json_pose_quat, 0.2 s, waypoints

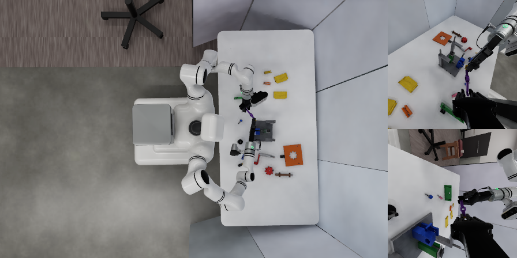R 322 47 147, 20 92 -33, -5 35 94, 12. L 289 114 117, 11 -47 -88, -84 -52 17, 14. Camera -17 -50 2007, 0 3 -100, 100 -2 0
{"right": {"position": [0.322, 0.047, 0.147], "rotation": [0.096, 0.038, 0.816, 0.570], "gripper": 0.012}, "left": {"position": [0.289, 0.114, 0.117], "rotation": [0.185, 0.856, -0.453, 0.165], "gripper": 0.014}}

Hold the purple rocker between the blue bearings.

{"right": {"position": [0.323, 0.047, 0.146], "rotation": [0.096, 0.039, 0.816, 0.569], "gripper": 0.001}, "left": {"position": [0.289, 0.114, 0.114], "rotation": [0.184, 0.856, -0.454, 0.164], "gripper": 0.013}}
